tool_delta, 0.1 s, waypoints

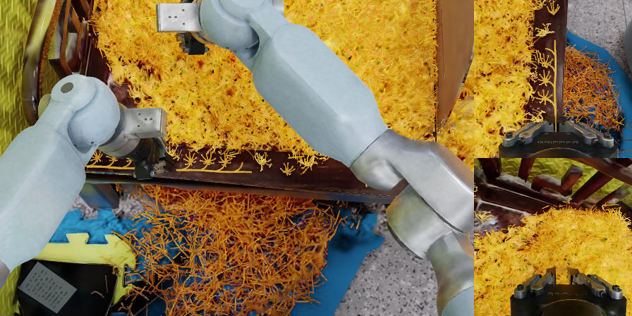R -98 1164 582, -33 88 36, -3 -39 92, 19. L -111 1275 372, 34 94 -1, -4 1 -100, 3. Camera 1286, 0 96 29, 100 0 0

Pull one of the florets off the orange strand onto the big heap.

R491500511500500500481 L500500500499499499497
